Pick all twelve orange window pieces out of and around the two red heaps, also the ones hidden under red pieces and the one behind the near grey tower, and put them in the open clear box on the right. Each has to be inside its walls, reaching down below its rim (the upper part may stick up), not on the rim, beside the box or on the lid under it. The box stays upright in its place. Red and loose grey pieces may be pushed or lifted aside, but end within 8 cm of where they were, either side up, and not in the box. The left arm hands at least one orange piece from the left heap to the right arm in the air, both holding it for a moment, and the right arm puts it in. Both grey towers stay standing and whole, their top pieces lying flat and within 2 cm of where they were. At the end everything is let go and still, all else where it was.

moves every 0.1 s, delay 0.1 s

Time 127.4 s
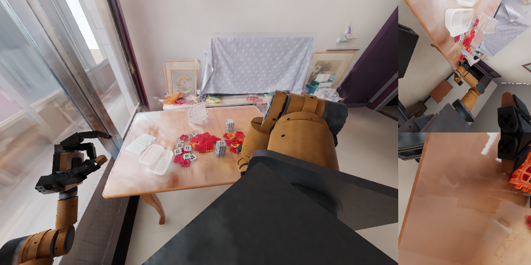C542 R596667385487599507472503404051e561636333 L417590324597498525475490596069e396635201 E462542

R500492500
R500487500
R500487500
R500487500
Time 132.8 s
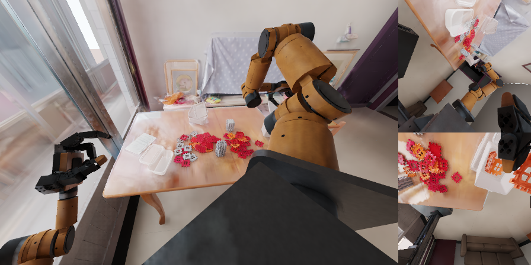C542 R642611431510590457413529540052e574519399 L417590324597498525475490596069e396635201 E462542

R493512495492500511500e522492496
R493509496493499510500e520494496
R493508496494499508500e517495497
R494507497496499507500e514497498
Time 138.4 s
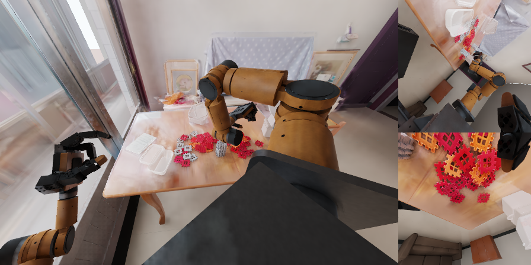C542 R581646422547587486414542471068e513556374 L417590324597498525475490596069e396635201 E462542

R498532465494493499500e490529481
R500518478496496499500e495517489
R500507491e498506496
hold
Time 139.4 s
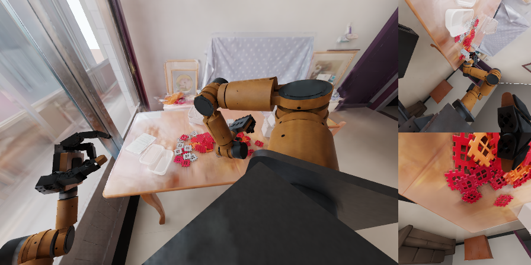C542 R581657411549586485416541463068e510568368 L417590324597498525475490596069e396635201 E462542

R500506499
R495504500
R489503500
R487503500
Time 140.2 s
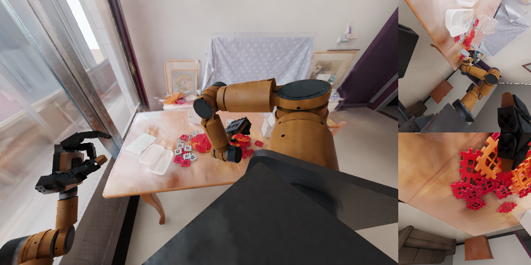C542 R574661411549586485417541463068e509570366 L417590324597498525475490596069e396635201 E462542

R487505500
R487505500
R488505500
R493499500
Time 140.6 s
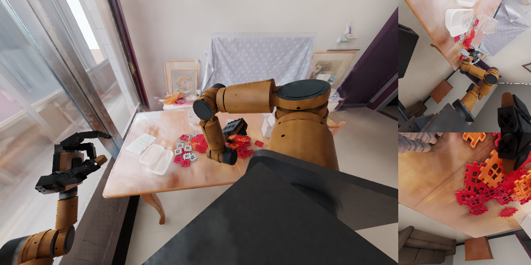C542 R568663411549586485417541463068e509570365 L417590324597498525475490596069e396635201 E462542

R498494500
R496491502
R493490504
R492489505
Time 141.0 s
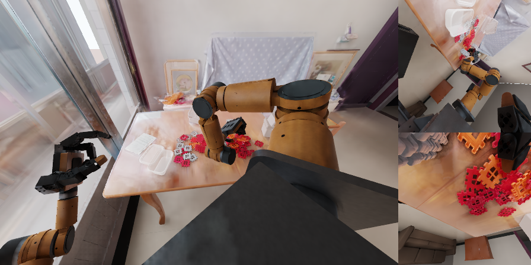C542 R566659412549586485417541463069e508567365 L417590324597498525475490596069e396635201 E462542

R492489505
R492489505
R494491504
R494491504
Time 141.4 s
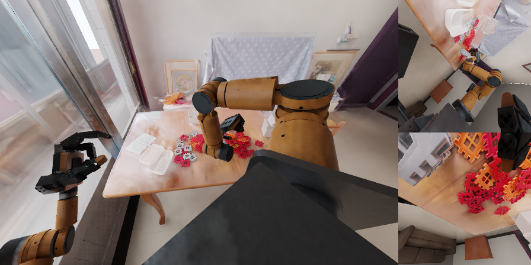C542 R563655414549586485417541463069e508562366 L417590324597498525475490596069e396635201 E462542

R493490504
R492489504
R492489505
R492490505
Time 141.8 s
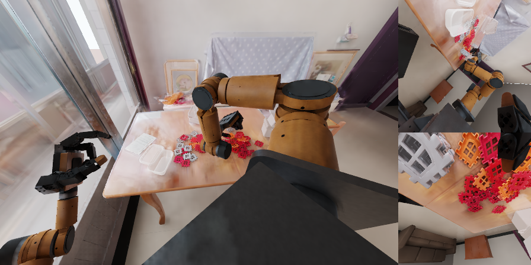C542 R560650416549586484417541463069e508558366 L417590324597498525475490596069e396635201 E462542

R494491504
R497490502
R499487501
R500488500
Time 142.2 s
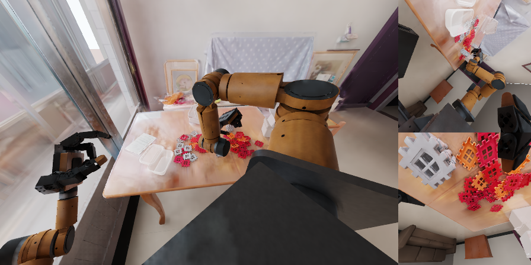C542 R559646417549586484417541463069e509554366 L417590324597498525475490596069e396635201 E462542

R500494500
hold
hold
hold
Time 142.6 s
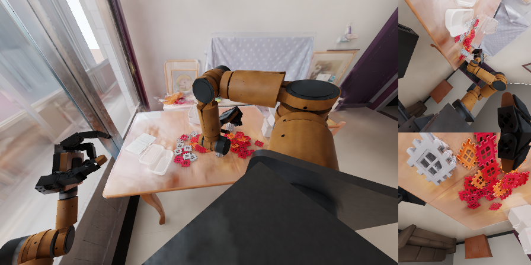C542 R559644417549586485416541463069e510552368 L417590324597498525475490596069e396635201 E462542

R504520485496509506500e503502508
R507555454490526518500e508507521
R503558448490529520500e510508523
R500526475495514509500e505504512
R500505496
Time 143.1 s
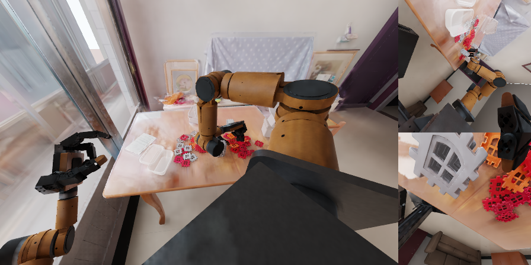C542 R560662401521591463402518488068e512554373 L417590324597498525475490596069e396635201 E462542

hold
hold
hold
R501503499498500500500
R502507499495499500500
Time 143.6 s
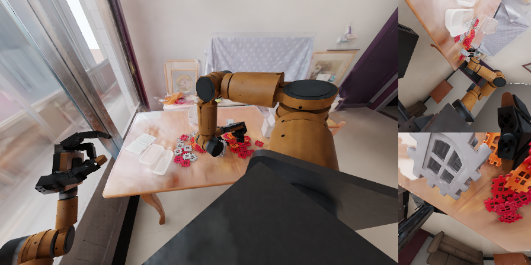C542 R560663401522590462402518487068e512554374 L417590324597498525475490596069e396635201 E462542

R501506499497500500500
R501504499
R500504499
R500503499
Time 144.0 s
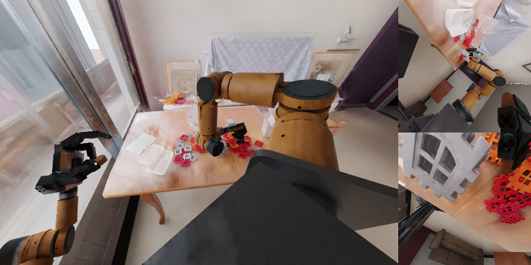C542 R561665401522589460402518487068e512555374 L417590324597498525475490596069e396635201 E462542

R500502499500499500495
R500502500500499500495
hold
R500501500
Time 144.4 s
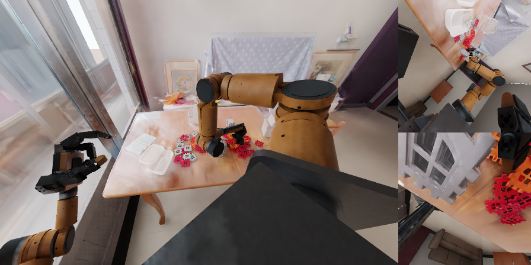C542 R561666400522589460403518486063e512556374 L417590324597498525475490596069e396635201 E462542

R500501499500500500494
R500500499500500500494
hold
hold
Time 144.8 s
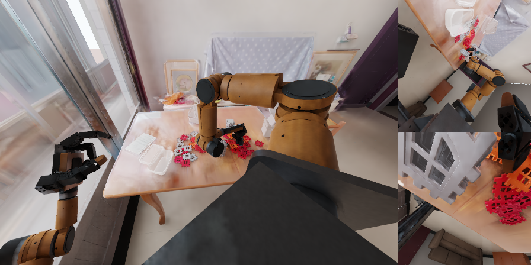C542 R561666400522589460403518486056e512556374 L417590324597498525475490596069e396635201 E462542

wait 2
R501498497
R502496493
R502493492
R501490492
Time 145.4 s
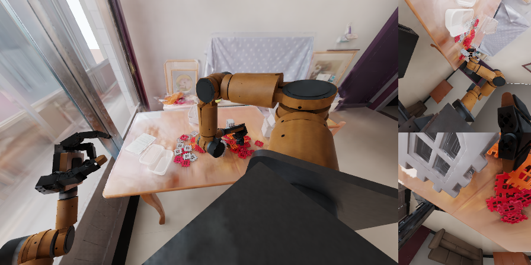C542 R561664398522589460403518486056e512555373 L417590324597498525475490596069e396635201 E462542

R500493495
R505498498502500501500
R510499500505500502500
R513499500506500502500
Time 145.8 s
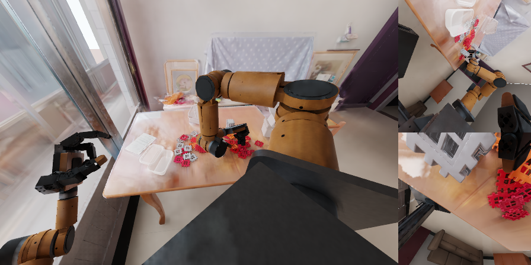C542 R563662397520591464402517487056e511553372 L417590324597498525475490596069e396635201 E462542

R513500499506500502500
R513500499505500501500
R510499499504500501500
R509499499504500501500
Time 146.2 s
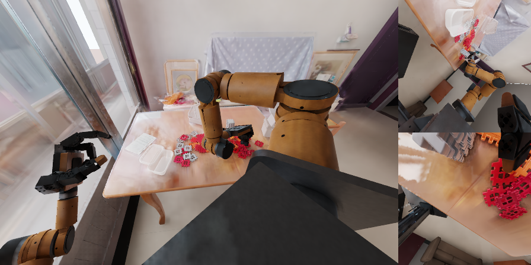C542 R568662396517594471402515489056e510554370 L417590324597498525475490596069e396635201 E462542

R509500500504500501500
R509500500504500501500
R508500499503500501500
R508500499503500501500
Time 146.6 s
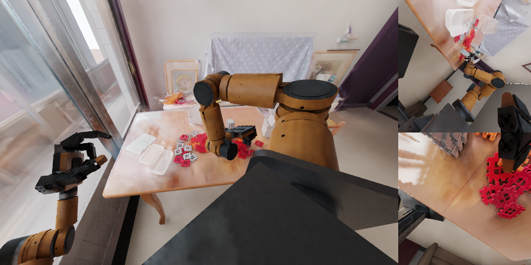C542 R572662396516596477401513490056e509556368 L417590324597498525475490596069e396635201 E462542

R507500500503500501500e496503490
R506500500502500501500e496502490
R504499500502499501500
R504499500502500500500
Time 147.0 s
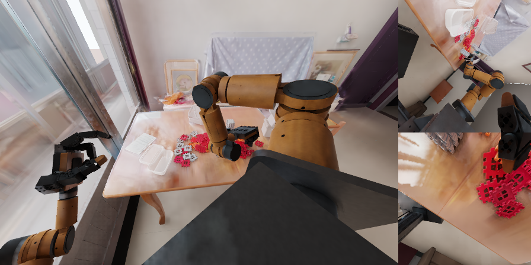C542 R574662396514597481401512490056e508557366 L417590324597498525475490596069e396635201 E462542

R504500500502500500500
R504500500
R503500499501500501500
R501501500
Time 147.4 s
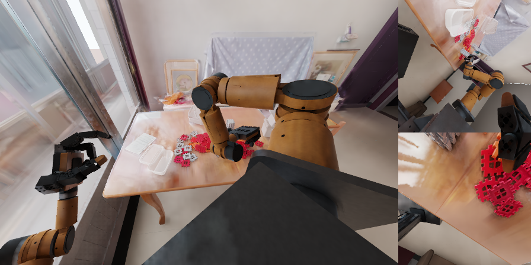C542 R576662396513598483401511491056e508558365 L417590324597498525475490596069e396635201 E462542

R501502500
Re497503493
R500501500500500499513e497502493
R499500501500499500513
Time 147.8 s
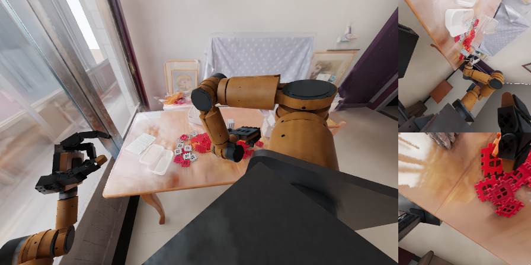C542 R576663396513598483401512491065e507559363 L417590324597498525475490596069e396635201 E462542

hold
hold
hold
hold
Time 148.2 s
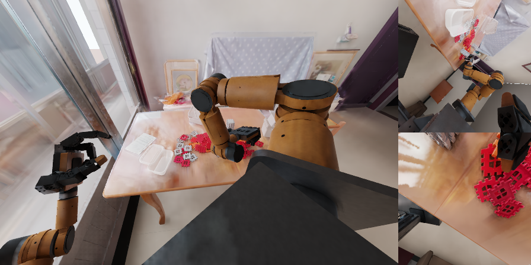C542 R576663396513598483401511490069e508557364 L417590324597498525475490596069e396635201 E462542

hold
R498497498495500501500
R497495496489501503500
R498495499493501502500
R499495501
R500498500
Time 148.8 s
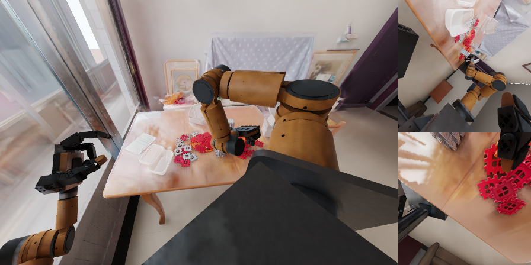C542 R575661395511596474401508490069e509552366 L417590324597498525475490596069e396635201 E462542

hold
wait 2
R500496500
R500493500
R499491504
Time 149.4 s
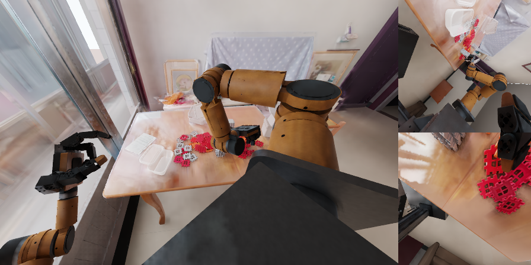C542 R575659395511596474401508490069e509550366 L417590324597498525475490596069e396635201 E462542

R498490507
R497489509
R498489509
R498489508e501488495
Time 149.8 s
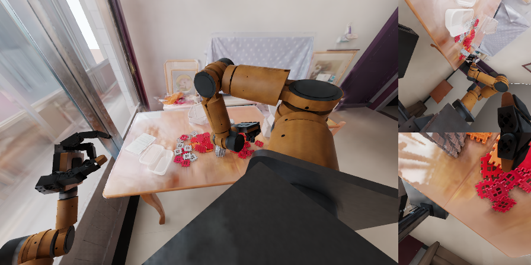C542 R575655398511596473401508490069e511545367 L417590324597498525475490596069e396635201 E462542

R498491506e500491493
R497491507
R498490508
R498489509
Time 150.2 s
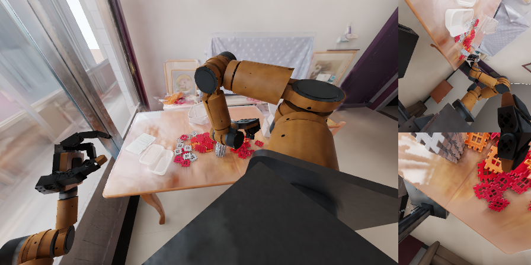C542 R574651401511596473401508490069e512540366 L417590324597498525475490596069e396635201 E462542

R498489509
R497489508
R498492506
R498492507e501492495
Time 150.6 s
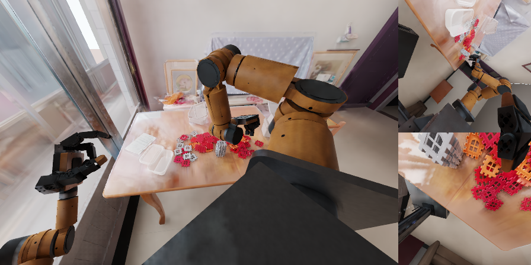C542 R573647405511596474401508490069e514535367 L417590324597498525475490596069e396635201 E462542

R498490508e502490495
R497489509
R498489509
R498489509
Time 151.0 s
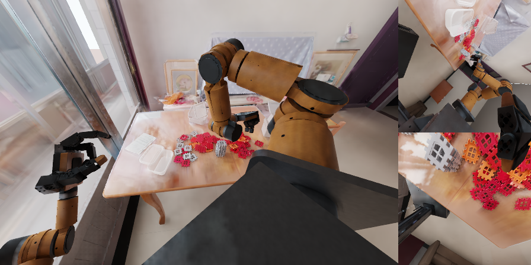C542 R572642408511596473401508490069e515531366 L417590324597498525475490596069e396635201 E462542

R498492506
R499490503
R500487501
R500488500e502489491
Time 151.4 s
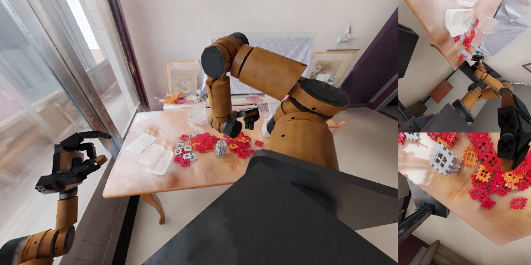C542 R572637410511596473401508490069e517527366 L417590324597498525475490596069e396635201 E462542

R499494500e499495492
hold
hold
hold
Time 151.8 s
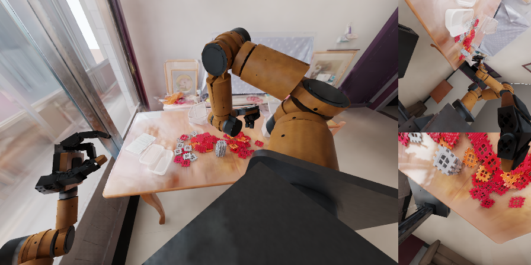C542 R572636410511596474401508490069e517528367 L417590324597498525475490596069e396635201 E462542

R500507511504502502500e500509509
R501520535515507506500e501528529
R508527553523509508500e505542541
R513520543518507505500e506536533
R509508517506504501500e504515514
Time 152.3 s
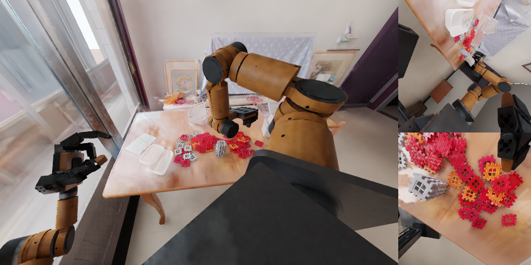C542 R574644428500600500400500501069e518537375 L417590324597498525475490596069e396635201 E462542

R502502502
hold
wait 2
R502501501502499499500e497506499
R505503502506496495500e491520496
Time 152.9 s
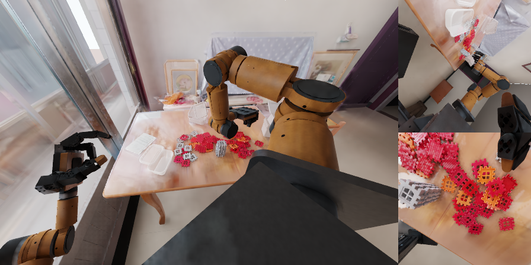C542 R575645428500600501400500502069e518543377 L417590324597498525475490596069e396635201 E462542

R509507502509493491500e486539493
R509512500512489490500e485553489
R506516496512484489500e487564484
R502520489510482490500e491568480
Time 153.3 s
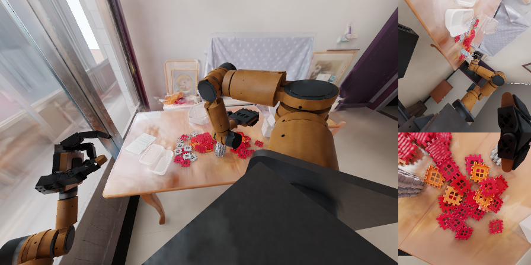C542 R577649429512597521402515486069e513561373 L417590324597498525475490596069e396635201 E462542

R498524483508481493500e497566477
R497525479505482495500e502558477
R497522480502485497500e505544481
R498514486500491499500e504526488
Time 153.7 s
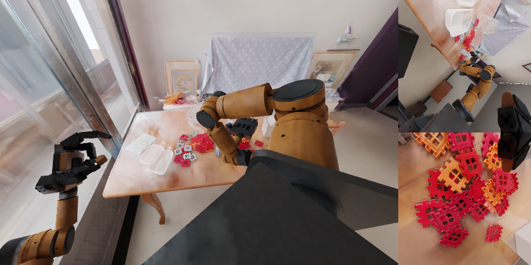C542 R575658422511594533410524463069e512583365 L417590324597498525475490596069e396635201 E462542

R500505494499497499500e501509495
hold
hold
hold
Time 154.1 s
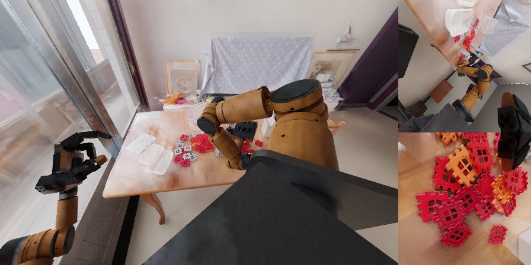C542 R575659420511594533411524461069e513588363 L417590324597498525475490596069e396635201 E462542

hold
R499505501
R498509502
R499507501
R500505500
R504503504
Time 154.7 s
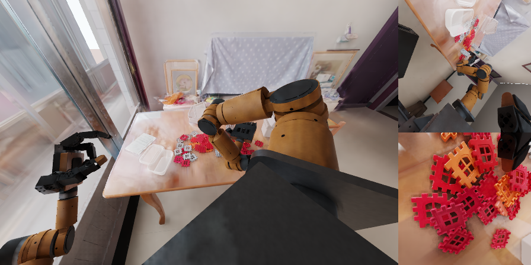C542 R575662421511594533411524461069e514590363 L417590324597498525475490596069e396635201 E462542

R507501508
R508499510
R509499510
R509499510
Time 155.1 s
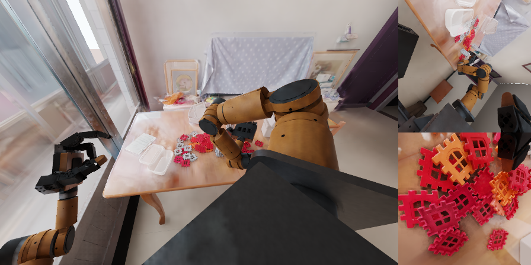C542 R578662425511594533411524460069e515591365 L417590324597498525475490596069e396635201 E462542

R508499511
R508500511
R508501510
R508502510
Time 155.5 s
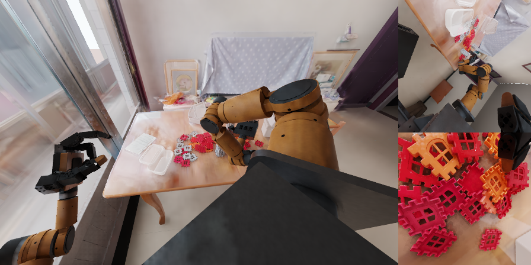C542 R581663429511594533411524461069e517592368 L417590324597498525475490596069e396635201 E462542

R508503510
R508503510
R509503510
R505498506
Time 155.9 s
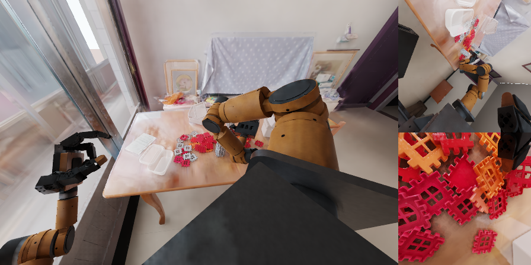C542 R585664433511594533411524461069e519592370 L417590324597498525475490596069e396635201 E462542

R501493502
R497490500
R495488499
R493488498
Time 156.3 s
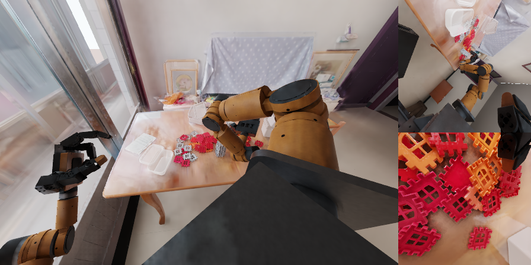C542 R584660433511594533411524461069e518590371 L417590324597498525475490596069e396635201 E462542

R493488498
R493488498
R495492499
R498491500
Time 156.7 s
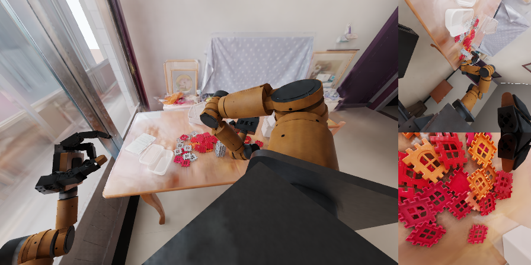C542 R581656433511594533411524461069e516585370 L417590324597498525475490596069e396635201 E462542

R500488500
R500488500
R500494500
hold
